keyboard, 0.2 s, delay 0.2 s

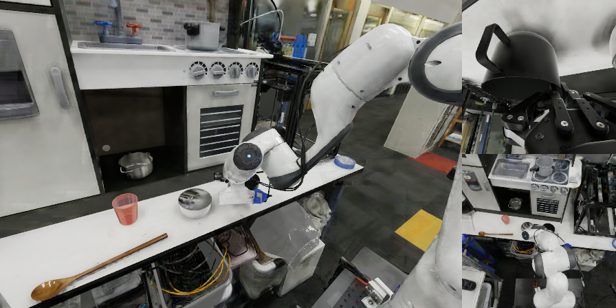R 33 501 708, -8 71 70, -99 0 -12, 12. Camera 585, 4 48 88, 100 -8 0

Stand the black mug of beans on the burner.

> w1 x12
